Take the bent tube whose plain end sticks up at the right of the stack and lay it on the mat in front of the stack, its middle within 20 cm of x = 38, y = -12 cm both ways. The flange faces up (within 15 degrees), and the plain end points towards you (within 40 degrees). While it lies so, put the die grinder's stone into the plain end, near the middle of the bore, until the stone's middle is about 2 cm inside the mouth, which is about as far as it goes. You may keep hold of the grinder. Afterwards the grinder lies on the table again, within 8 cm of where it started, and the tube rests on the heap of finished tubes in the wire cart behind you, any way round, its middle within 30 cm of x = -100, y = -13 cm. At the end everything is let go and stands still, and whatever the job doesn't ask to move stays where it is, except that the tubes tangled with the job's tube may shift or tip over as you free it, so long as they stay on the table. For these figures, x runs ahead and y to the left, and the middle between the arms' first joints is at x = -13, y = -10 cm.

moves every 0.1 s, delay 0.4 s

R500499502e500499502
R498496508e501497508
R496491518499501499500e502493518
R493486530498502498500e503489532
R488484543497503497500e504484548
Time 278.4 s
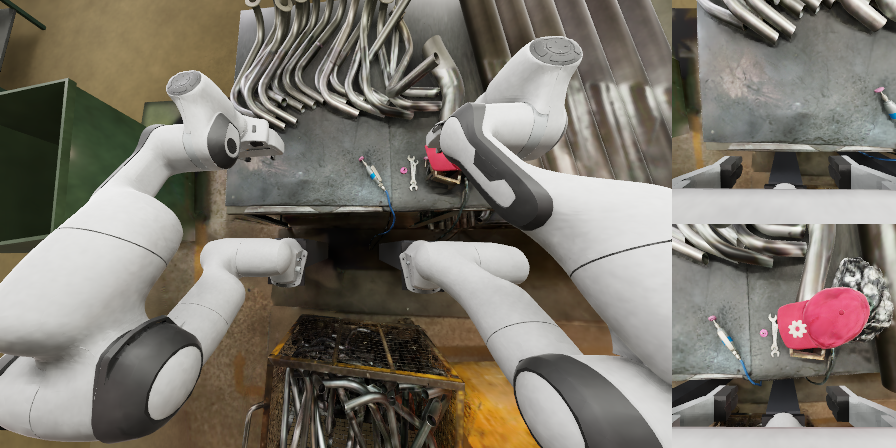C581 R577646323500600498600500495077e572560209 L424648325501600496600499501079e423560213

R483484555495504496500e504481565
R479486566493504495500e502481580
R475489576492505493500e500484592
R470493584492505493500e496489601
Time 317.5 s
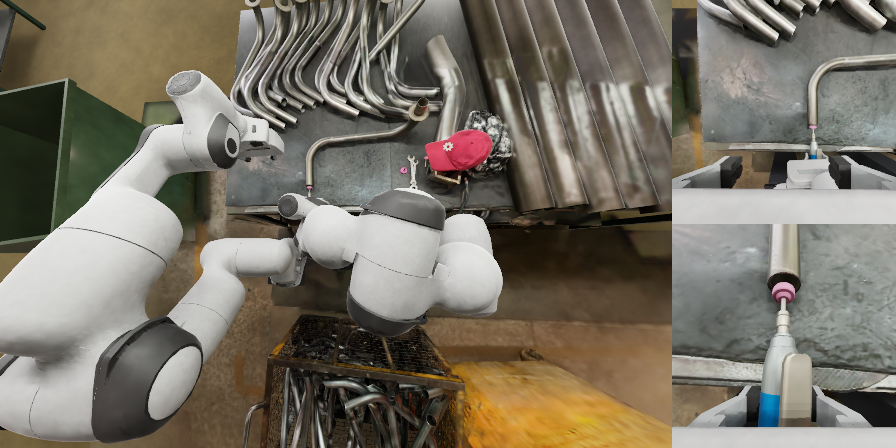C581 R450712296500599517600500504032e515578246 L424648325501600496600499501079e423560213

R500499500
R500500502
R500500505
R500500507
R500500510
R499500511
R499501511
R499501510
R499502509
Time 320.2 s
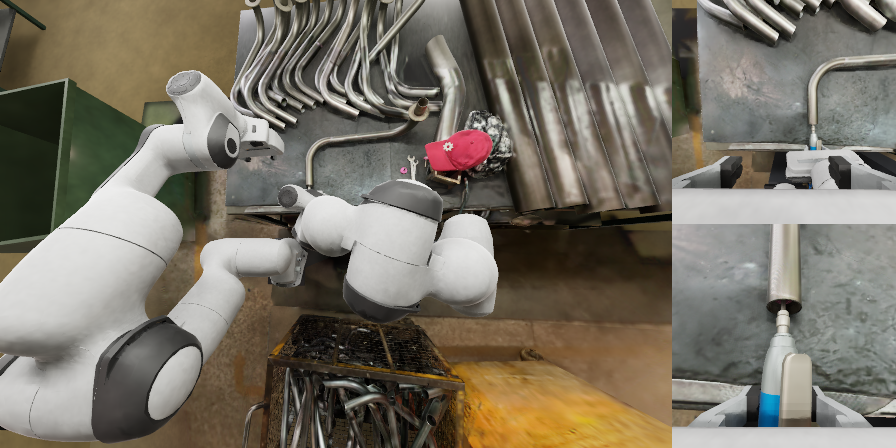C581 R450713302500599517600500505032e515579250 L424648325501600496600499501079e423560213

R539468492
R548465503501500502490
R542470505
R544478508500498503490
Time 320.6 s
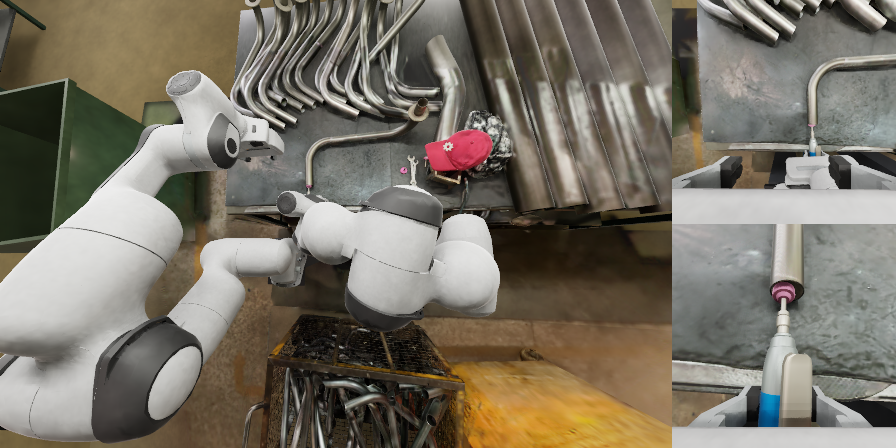C581 R450712297501599517600498506032e516578247 L424648325501600496600499501079e423560213

R544485510500495504490
R547490514501492504490
R539493511501493503490
R540493514501493503490 L503502509500504500500
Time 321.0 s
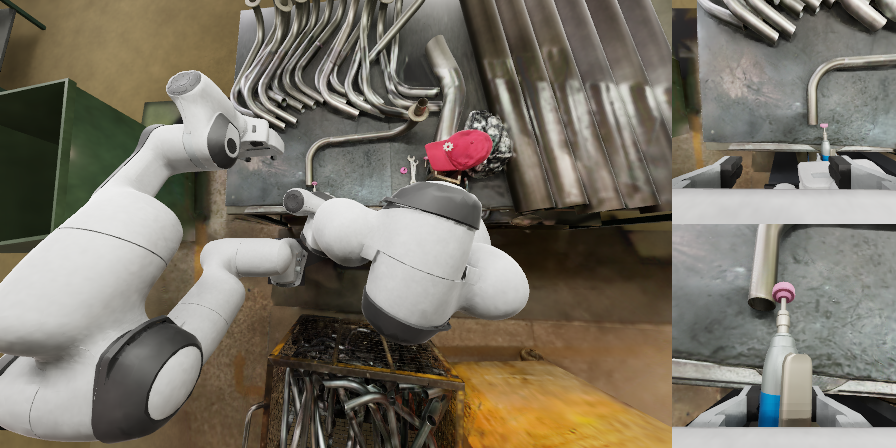C581 R460705299502598518600497507032e523572247 L424648325501600496600499501079e423560213

R540493514501491504490 L506505518500509500500
R544493517501490504490 L509507528501513500500
R538493513501492504490 L509507528500511500500
R539492513500492504490 L510508532500512500495
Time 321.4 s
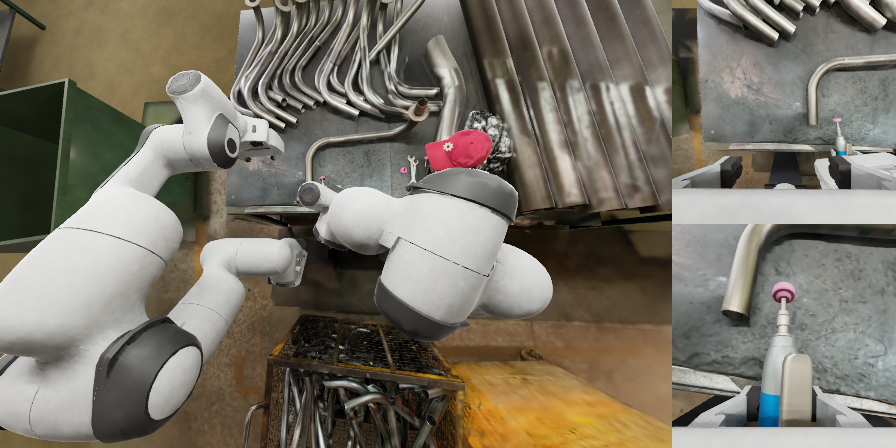C581 R470704304500598520599497514032e528568250 L424648325501600496600499501079e423560213

R539492514501491504490 L510508535499513500495
R542492516501490504490 L510509539500514500500
R535492510501492504490 L508507533500511500500
R536493510501492505490 L508508534500512500500
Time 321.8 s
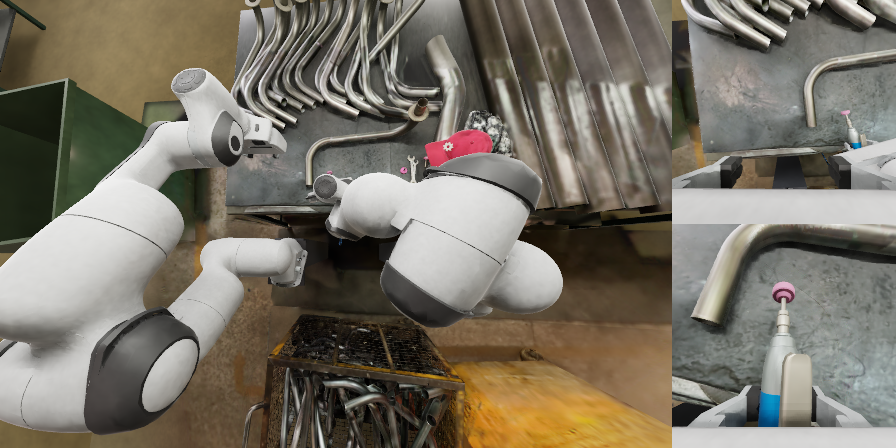C581 R481704310498598521597497522032e532566254 L426650329501600498600499492076e422558217

R536493510501491505490 L508508535500513500500
R540493512501489505490 L509508538500515500500
R533493509501492504490 L507507532500512500500
R535492511501492504490 L508508533500512501496
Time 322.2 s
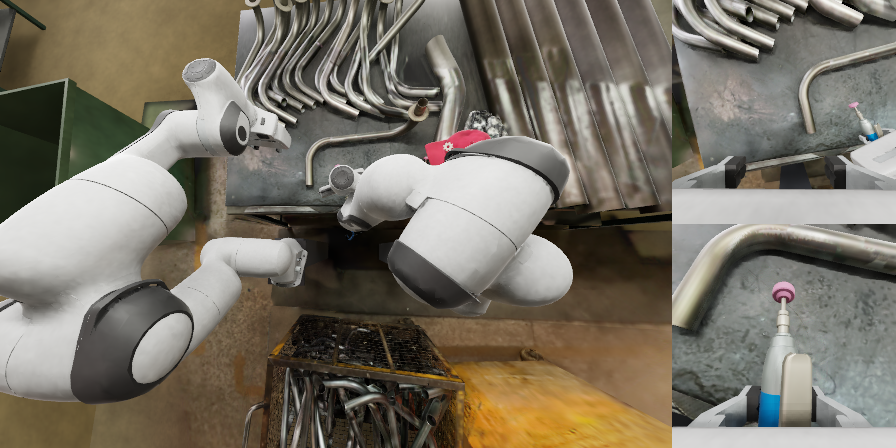C581 R492704317496597522595497531032e536565259 L429652336501600498598499480072e422556226

R535491511501491504490 L510509534501513501500
R538491513502489505490 L511509537501514501500
R532491509502492505490 L509508531501512501505
R534496510502493505490 L511510533500513501500
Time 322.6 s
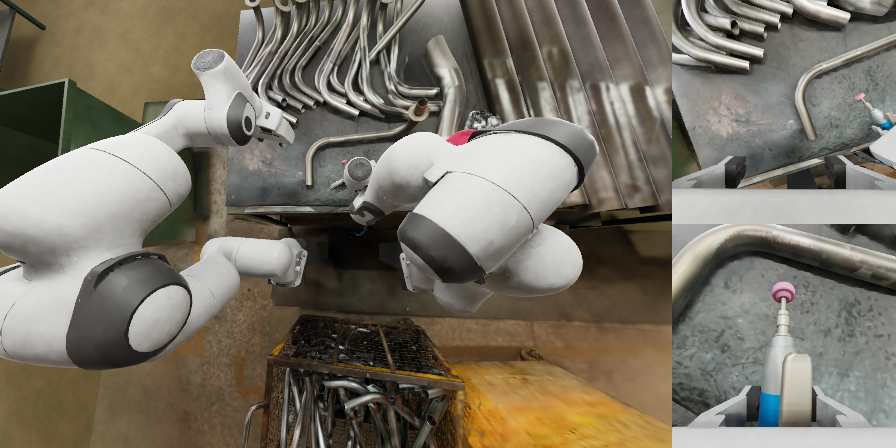C581 R502704323493597522592497539032e541564265 L431653343501600498595498469071e422554235

R533501510502492504490 L513512535500515501500
R530503508502492504490 L514512535501515501500
R526517507502495504490 L520515539501517501496
R520530504502497503490 L525518541500519502500
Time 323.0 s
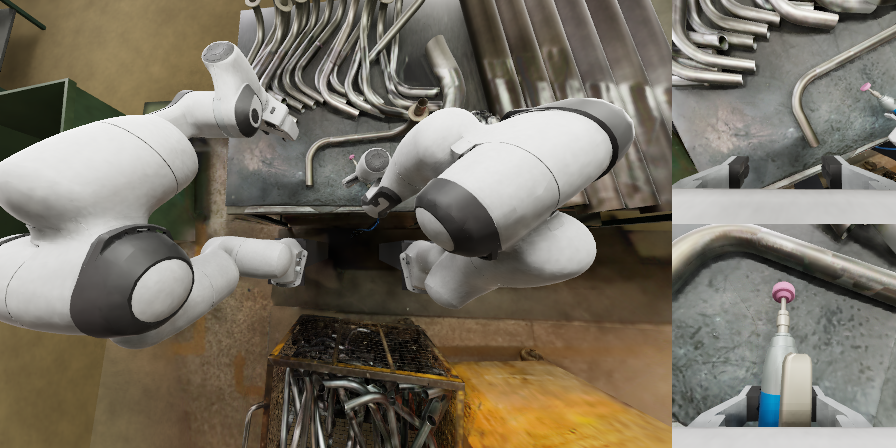C581 R513705330490597522588498547032e548564271 L434656350501600498591499458066e423554243

R509530498501498503490 L521515535500516502500
R502527495 L526518534500517502500
R499519498 L529519534500518502500
R498510501 L525516529501516502500
